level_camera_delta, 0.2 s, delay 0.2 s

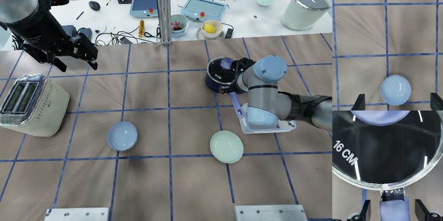R 276 632 381, 0 94 33, 100 -1 1, 64. L -257 323 283, 3 100 8, 100 -3 1, 87. Camera 696, -4 91 42, 100 5 0

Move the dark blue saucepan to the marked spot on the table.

R500529511500500500499
